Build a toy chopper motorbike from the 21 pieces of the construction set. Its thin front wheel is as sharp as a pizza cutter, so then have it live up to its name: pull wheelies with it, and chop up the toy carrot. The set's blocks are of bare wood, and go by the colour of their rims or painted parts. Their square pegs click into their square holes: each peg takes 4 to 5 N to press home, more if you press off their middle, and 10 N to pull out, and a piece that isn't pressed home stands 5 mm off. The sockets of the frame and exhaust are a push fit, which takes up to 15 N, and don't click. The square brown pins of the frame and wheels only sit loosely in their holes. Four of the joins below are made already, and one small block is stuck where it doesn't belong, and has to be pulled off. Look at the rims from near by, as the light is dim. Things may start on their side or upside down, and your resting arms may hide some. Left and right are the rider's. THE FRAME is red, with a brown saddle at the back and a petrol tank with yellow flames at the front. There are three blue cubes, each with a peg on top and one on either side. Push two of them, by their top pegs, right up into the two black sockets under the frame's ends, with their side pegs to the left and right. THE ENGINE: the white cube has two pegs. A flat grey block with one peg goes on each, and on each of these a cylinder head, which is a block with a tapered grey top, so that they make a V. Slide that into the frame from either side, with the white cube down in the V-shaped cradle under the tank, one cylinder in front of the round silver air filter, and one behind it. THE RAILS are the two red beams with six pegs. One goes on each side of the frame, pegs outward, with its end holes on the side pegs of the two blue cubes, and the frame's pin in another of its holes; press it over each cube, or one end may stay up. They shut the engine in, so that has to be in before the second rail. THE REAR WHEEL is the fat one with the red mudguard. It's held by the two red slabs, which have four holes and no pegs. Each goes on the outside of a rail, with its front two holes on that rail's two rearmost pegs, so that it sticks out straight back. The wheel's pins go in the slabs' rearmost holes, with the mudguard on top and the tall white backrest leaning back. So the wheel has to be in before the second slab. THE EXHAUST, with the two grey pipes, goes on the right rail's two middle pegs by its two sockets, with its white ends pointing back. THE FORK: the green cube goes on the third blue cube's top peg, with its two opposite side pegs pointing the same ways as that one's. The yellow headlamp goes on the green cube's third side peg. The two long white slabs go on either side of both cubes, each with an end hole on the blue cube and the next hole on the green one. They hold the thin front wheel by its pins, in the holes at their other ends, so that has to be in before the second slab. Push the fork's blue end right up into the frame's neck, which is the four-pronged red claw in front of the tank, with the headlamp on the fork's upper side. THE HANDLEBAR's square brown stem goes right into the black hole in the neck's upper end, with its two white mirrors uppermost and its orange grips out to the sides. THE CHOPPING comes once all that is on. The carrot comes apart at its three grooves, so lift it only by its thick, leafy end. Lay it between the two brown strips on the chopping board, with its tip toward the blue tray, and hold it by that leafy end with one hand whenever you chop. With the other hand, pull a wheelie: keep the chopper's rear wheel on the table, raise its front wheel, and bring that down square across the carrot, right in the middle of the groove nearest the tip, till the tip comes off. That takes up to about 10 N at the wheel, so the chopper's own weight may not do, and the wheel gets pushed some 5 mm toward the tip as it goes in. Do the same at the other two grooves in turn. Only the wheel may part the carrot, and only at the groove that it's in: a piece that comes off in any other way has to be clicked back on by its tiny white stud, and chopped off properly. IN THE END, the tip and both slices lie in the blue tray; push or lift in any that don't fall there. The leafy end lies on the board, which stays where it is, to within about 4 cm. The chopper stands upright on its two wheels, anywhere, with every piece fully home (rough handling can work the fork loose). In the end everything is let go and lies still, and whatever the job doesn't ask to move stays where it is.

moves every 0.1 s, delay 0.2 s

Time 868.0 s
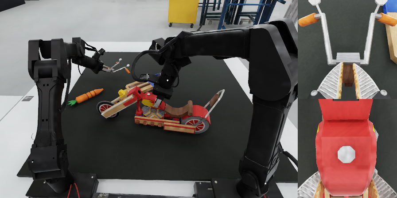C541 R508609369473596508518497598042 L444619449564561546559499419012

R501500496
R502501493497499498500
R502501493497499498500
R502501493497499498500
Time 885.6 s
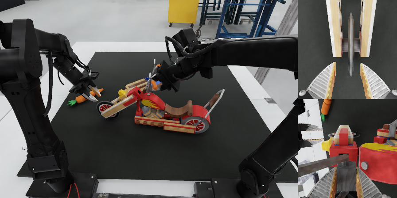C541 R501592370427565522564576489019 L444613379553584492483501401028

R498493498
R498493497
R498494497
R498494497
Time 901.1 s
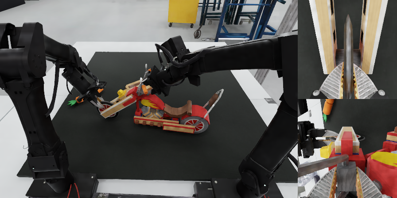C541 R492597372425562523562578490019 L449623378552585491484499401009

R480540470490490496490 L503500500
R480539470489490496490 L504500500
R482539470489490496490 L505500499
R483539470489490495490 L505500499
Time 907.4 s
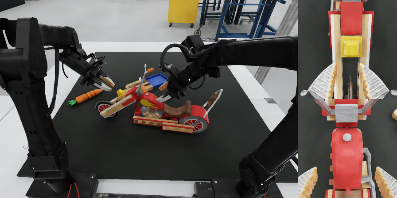C541 R510598368432572515519498598064 L462597377576563485482499402026

R500503499 L503486494501500496500
R500503499 L502490496
R500503499 L501495498
R500503498 L500498499
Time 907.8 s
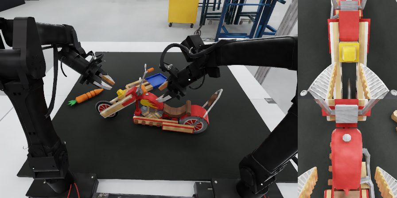C541 R510598368432571515519497598064 L463594376578561486482500402026

R500503498
R500503498
R500503498
R501503498
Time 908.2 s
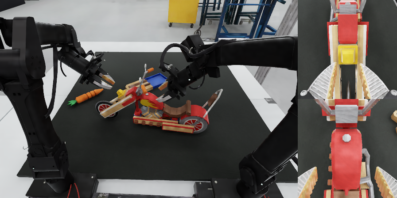C541 R510598368432571515519497598064 L463593376578560486482500402026

R500502498
R500501498
hold
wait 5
R499501499 L493501504500496500506
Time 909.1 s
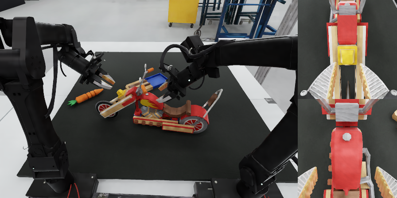C541 R510599368432571515518497598064 L463593375579560485482500402026

R498503499 L485503509500493501506
R495508501 L466510518500484501512
R492510502499500500500 L449516527500477501509
R489513503 L436525535501471501513
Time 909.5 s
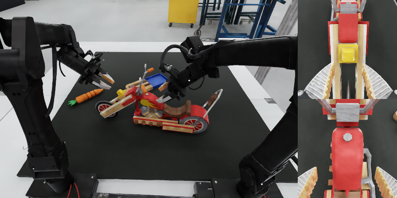C541 R510599368431571514518498598064 L461593376579560488485500401034

R486512504500500501500 L432531541502469501509
R485511504 L432540542502469500512
R484509504 L432547544502469500508
R484508504 L432555545501470499500
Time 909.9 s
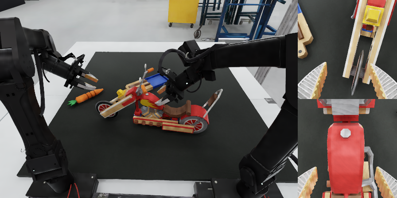C541 R508605369432572512517500599064 L439599385578561515518500402052

R485508504 L431558545502470499500
R486508503 L435557543503472499500
R487508504 L438556541504473499500
R489506504 L451545535504479499500
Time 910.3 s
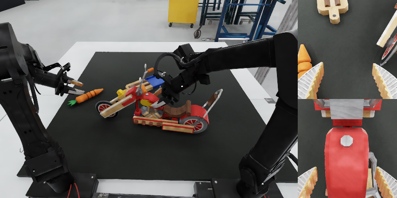C541 R505608369431571511516501599064 L420614395571560537547498412056

R491505504 L461536529504484499500
R494503504501503499500 L475522521504490500500
R496502504501503498500 L485515514503494500500
R496501504501502498500 L490512510503496500500
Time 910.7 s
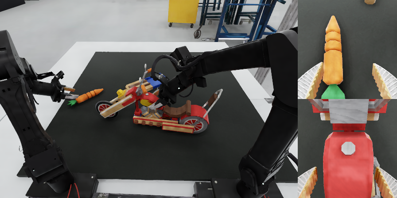C541 R503609369430571510516501599064 L409624402565558549561499421056

R497500504502502498500 L492513507501497500500
R496500504502502499500 L493513505
R497499504502502499500 L493513505
R496499504502502499500 L493513505
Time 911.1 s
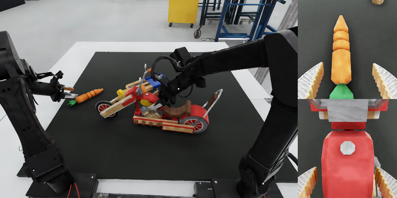C541 R503610369430571510516502599064 L408624403564558551562500422056

R496499504502502499500 L493513505
R497499504502502499500 L493513505
R497499504502502499500 L493513505
R497499504502502499500 L494511504
R496499504502502499500 L495507502
R496499504502502499500 L496503501
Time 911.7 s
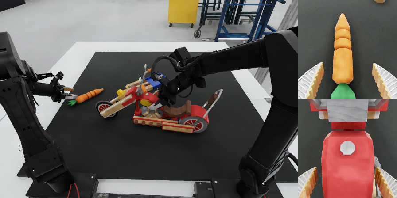C541 R503610369430571510516502599064 L408626404563558552563500423056

R497499503502502499500 L497502501
R498499504502502499500 L498502501
R498499503502502499500 L499502501
R498499503502502499500 L499502500
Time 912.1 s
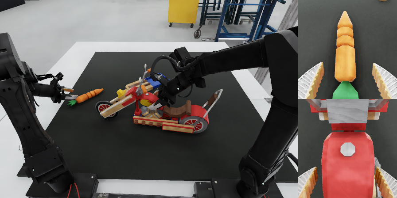C541 R502610369430571510516502599064 L407626404563557552564500423056

R498499503502502499500 L499502500
R498499503502502499500 L499502500
R498499503502502498500 L499502500
R498499502 L499502500
R499499502 L499502500
R500498503 L499502500
R500498502 L499502500
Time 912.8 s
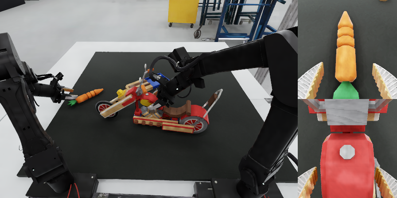C541 R502610369431572512517501599064 L407626404563557552564501423056

R499498502 L499502500
R499497502
R499497502
R499497502
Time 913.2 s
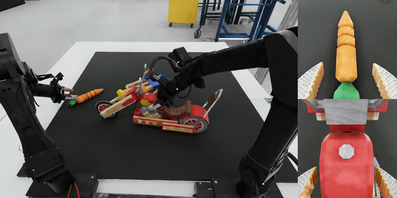C541 R502610369432572512518500598064 L407627404563557552564501423056

R499497502
R499497502
R499497502
R499497502501500501460 L501502501501500499500
R499497502501500501460 L502504502
R499497502501500501460 L505510505503499496500
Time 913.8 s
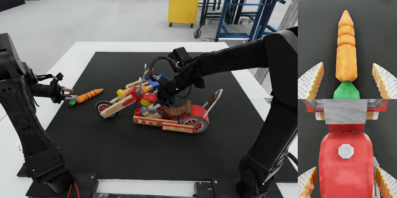C541 R502610370432572512518500598046 L407627404563557553564501423056

R499497501501500501460 L508514509505499494500
R499497501501500501460 L510515511507499494500
R499497501501500501460 L511513513507500494500
R499497501 L508506513507500496500
